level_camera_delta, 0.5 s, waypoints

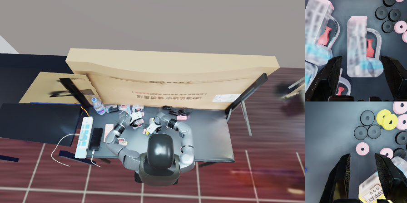R 33 1121 340, -16 97 -20, -74 2 68, 32. L -110 1112 393, 35 93 9, 36 -4 -93, 53. Camera 1152, 1 89 46, 100 -1 0

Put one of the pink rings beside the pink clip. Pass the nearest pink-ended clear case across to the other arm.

R497501501501499500499 L503497506503501501499
